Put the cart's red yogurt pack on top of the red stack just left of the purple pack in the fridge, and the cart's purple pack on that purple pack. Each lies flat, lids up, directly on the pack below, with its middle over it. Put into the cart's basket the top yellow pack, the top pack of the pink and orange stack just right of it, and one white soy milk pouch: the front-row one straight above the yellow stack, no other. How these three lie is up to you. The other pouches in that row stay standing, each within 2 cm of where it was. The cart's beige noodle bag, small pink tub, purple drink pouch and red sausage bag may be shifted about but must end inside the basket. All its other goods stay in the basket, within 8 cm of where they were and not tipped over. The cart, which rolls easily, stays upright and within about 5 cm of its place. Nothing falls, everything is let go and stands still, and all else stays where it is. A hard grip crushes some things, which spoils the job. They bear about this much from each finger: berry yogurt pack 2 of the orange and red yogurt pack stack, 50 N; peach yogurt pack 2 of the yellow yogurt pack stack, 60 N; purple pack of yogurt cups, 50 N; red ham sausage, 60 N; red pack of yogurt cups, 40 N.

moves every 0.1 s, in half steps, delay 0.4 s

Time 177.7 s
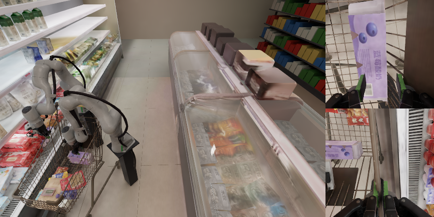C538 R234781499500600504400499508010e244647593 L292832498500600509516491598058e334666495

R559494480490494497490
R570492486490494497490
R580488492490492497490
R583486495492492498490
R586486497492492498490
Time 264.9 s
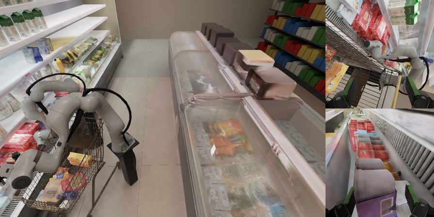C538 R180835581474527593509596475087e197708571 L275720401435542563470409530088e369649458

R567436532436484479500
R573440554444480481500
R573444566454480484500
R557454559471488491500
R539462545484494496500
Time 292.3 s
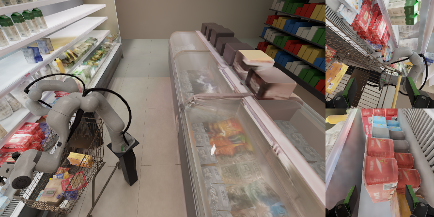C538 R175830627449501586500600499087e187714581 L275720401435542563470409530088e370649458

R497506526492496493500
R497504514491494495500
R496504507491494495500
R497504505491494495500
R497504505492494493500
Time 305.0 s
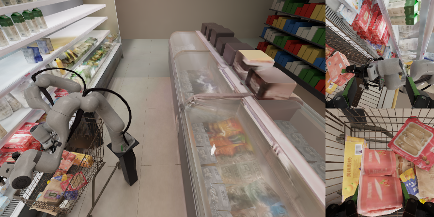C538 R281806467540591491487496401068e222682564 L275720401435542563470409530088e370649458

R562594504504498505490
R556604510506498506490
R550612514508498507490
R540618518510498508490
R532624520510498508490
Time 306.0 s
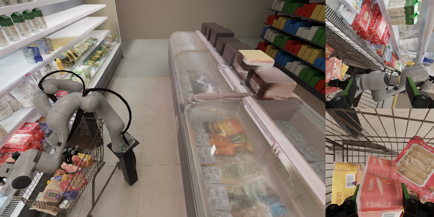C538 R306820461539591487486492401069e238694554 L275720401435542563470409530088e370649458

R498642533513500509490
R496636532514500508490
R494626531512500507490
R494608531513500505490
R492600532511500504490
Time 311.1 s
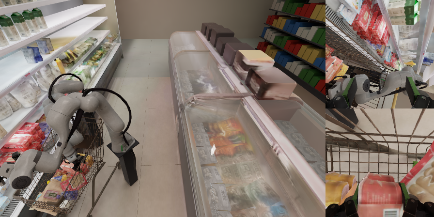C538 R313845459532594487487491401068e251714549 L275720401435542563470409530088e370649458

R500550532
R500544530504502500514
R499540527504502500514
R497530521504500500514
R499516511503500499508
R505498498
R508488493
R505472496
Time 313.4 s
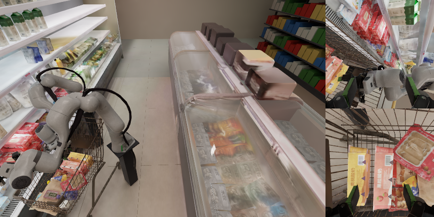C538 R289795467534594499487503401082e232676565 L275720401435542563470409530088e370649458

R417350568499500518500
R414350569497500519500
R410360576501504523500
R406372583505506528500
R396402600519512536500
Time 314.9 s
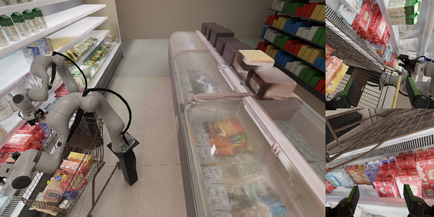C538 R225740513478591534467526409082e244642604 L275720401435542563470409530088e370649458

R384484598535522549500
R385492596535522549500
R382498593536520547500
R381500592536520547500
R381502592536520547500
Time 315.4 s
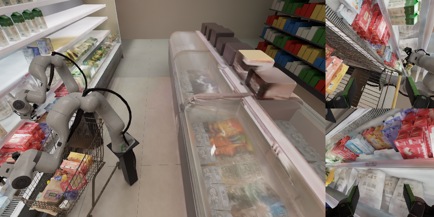C538 R196731539454563563442532425082e241643604 L275720401435542563470409530088e370649458

R379504591536520547500
R379504591536520547500
R384508582533518543500
R390514571529516539500
R399520554524514531500
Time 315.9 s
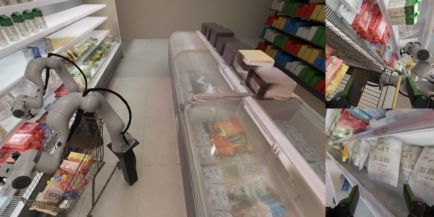C538 R170727561449528581423527442082e233646600 L275720401435542563470409530088e370649458

R407522540518510526500
R412524527514510524500
R413524521511508522500
R431524510508508518500
R446524502506506515500
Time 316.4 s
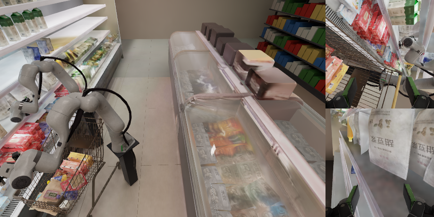C538 R148726580454498589412518455082e221652596 L275720401435542563470409530088e370649458

R469522490502504508500
R486520481499502506500
R495518477
R499516477
R499516477
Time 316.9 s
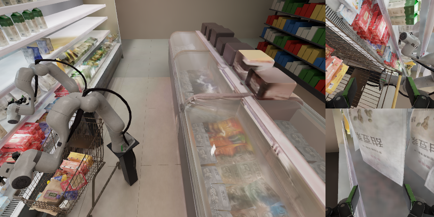C538 R136726586458488590410512459082e214656594 L275720401435542563470409530088e370649458

R498518478
R500516479
R501514482
R501510489
R501504494
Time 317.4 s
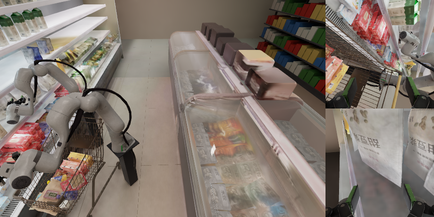C538 R134727586458488590409511460082e212658593 L275720401435542563470409530088e370649458

hold
R501494503
R503494504
R503496504
R503496504
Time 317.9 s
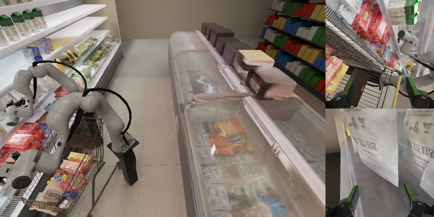C538 R134729583459487590409510460082e210660592 L275720401435542563470409530088e370649458

R503496504
R503496504
R503496504
R503496504
R503496504
R503496504
R503496504
R503498504
R503500504
R503502504
R503502504
hold
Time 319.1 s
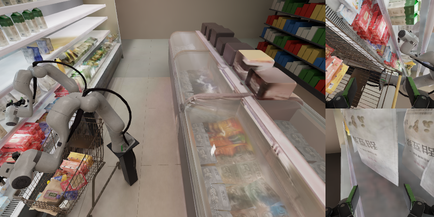C538 R134728583459487590409509460082e211660592 L275720401435542563470409530088e370649458

hold
hold
hold
hold
R490502510499500497505
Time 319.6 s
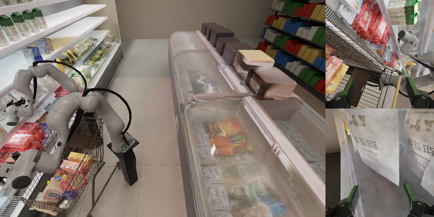C538 R135728583459487590409510460082e211660592 L275720401435542563470409530088e370649458

R482500520501500498505
R471498536501502498505
R459494548
R454492554501504498500
R454492554501506498500
R458492552503508499500
R462492548503510499500
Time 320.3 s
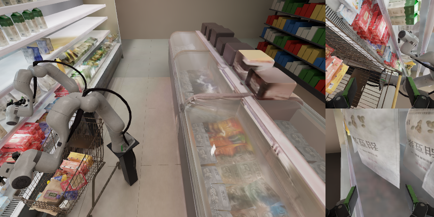C538 R133729587460488591408510461087e211659593 L275720401435542563470409530088e370649458

R470494543504514500500
R472496539503516499500
R475496537502518501500
R478498536502518501500
R483502534500518500500
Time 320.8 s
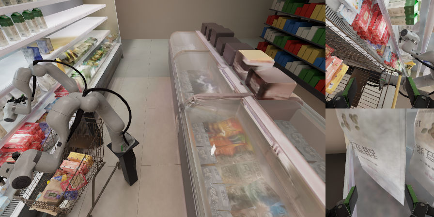C538 R128728598467488594406510468087e209658597 L275720401435542563470409530088e370649458

R488504534501520498500
R491506534501516498500
R492508535501514498500
R493508533501510498500
R495508534501508498500
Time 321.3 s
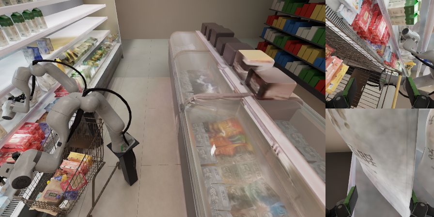C538 R125727606474487596404510476087e207658599 L275720401435542563470409530088e370649458

R497508530
R498508529
R498508520
R498504512
R499502506
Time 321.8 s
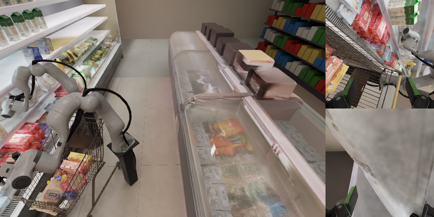C538 R124726612479487597402510480087e206658600 L275720401435542563470409530088e370649458

R498502503
R498502503
R498502503
R498502503
R498502503
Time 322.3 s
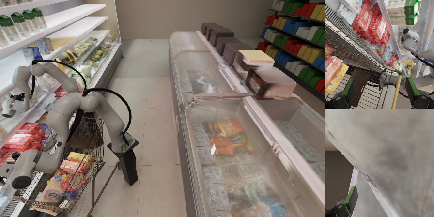C538 R124727615480487597402511481087e206658601 L275720401435542563470409530088e370649458

hold
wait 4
R500500500499500502460
R500500500499500502460
R500500500499500502460
R502498501500500500460
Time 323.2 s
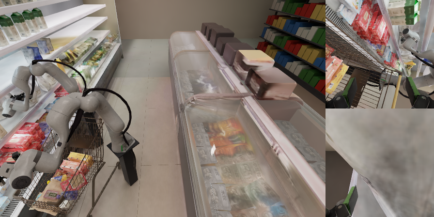C538 R124728615480487597402511482087e205658601 L275720401435542563470409530088e370649458

R502500501500500500468
R500502500500500500474
R500502500500500500477
R500502500500500500480
R500502500500500500481
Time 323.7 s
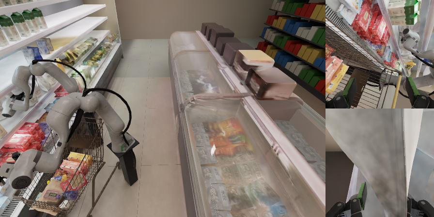C538 R124727615480487597402510481052e206658602 L275720401435542563470409530088e370649458

R500502500500500500481
R500502500500500500481
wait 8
R499502493500494500490
R501502487500490500490
R501502473500480500490
R502502463500470500490
R500504459500464500490
R502504460500460500484
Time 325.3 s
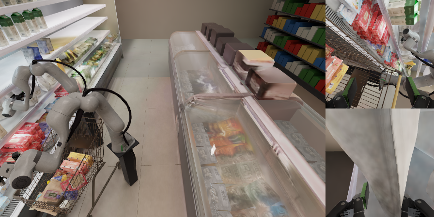C538 R124727615480487597402510481048e206657602 L275720401435542563470409530088e370649458

R501504469500464500484
R501502473500468500485
R500502479498476499490
R498502483500482500490
R497502485500488500490
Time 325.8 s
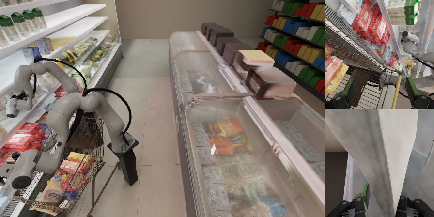C538 R125727611467487593406511468045e210655603 L275720401435542563470409530088e370649458

R494502485500490500490
R494502485500492500490
R494502485500492500490
R494502485500492500490
R495502488499494502490
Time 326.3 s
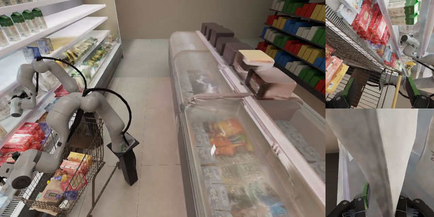C538 R126727610459487590409511460044e214652604 L275720401435542563470409530088e370649458

R495502488
R495502488
R495502488
R495502488500496500540
R495500488500496500540
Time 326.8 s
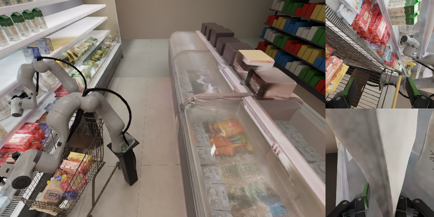C538 R125727610457487589410511458044e214652604 L275720401435542563470409530088e370649458

R494500490500496500540
R497496494499498502534
R496494511503508504522
R496496528503514504510
R497502539503522502500
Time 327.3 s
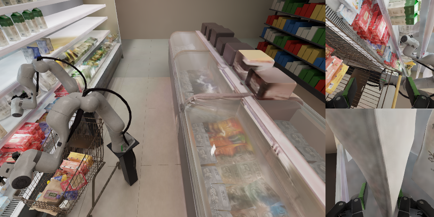C538 R125729609455488589411511456064e214652604 L275720401435542563470409530088e370649458

R498510545502528501500
R502522538495528497500
R504532530487528491500
R505540519480526487500
R507544513474522481500
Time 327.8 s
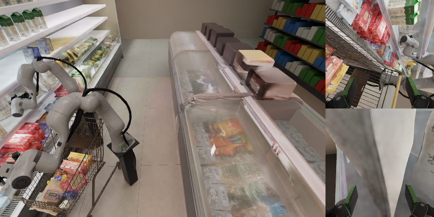C538 R125729611457488589410511458087e214652604 L275720401435542563470409530088e370649458

R506544510477520480500
R507540508481518480500
R507528508485516482500
R506522506488514484500
R506512506491512488500
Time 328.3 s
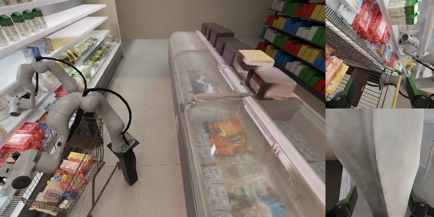C538 R126735615464498593407512464087e212652605 L275720401435542563470409530088e370649458

R504504505494512490500
R503498506496512491500
R503496506498512492500
R503494506498512492500
R503494506498512492500
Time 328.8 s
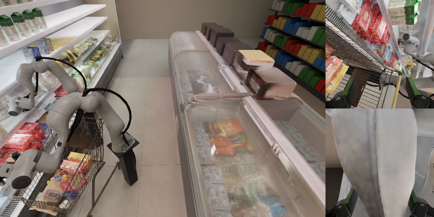C538 R126741615466507594407514465087e212652606 L275720401435542563470409530088e370649458

R502494505499510493500
R503494504500508496500
R503494502
R503498502
hold
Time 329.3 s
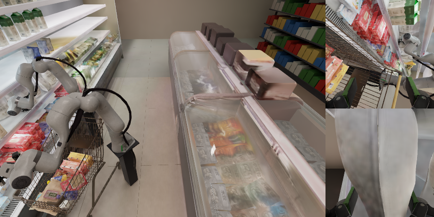C538 R126741616469510595407516468087e212652606 L275720401435542563470409530088e370649458

hold
hold
R500504500
R498504499
hold
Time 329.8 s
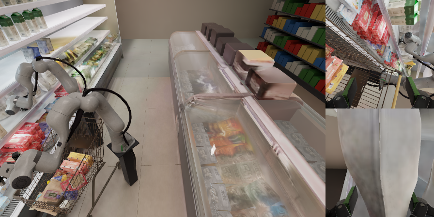C538 R127740616471510595406517470087e211652607 L275720401435542563470409530088e370649458

hold
hold
hold
hold
hold
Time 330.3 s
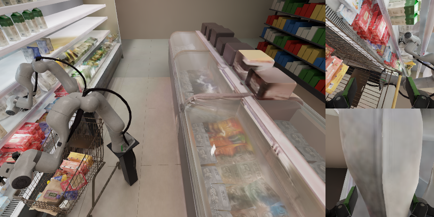C538 R127741616472510595406518470087e211653606 L275720401435542563470409530088e370649458

R500498500501500503460
R500500500501500503460
R500500500499498502460
R499502502500498500460
R499500502500498500460
R499500502500500500460
